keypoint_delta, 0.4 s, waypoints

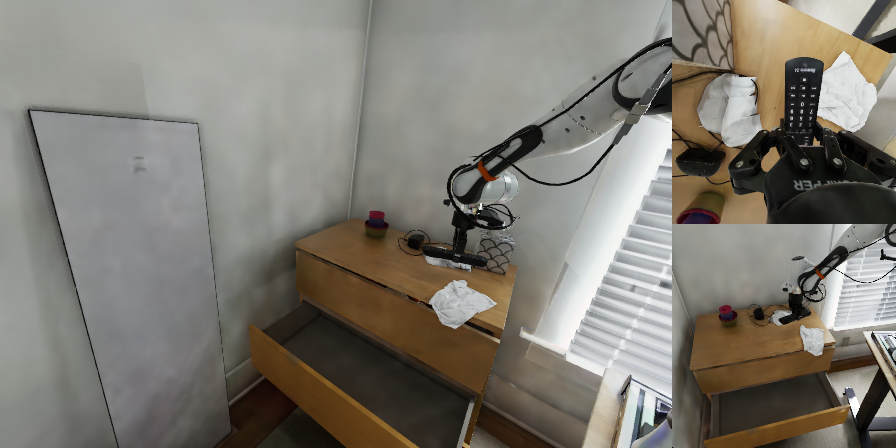R 453 411 851, 0 100 -3, -34 -2 -94, 51. Camera 497, 2 35 94, 100 -7 0

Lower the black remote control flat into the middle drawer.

R414490351492498468511501547
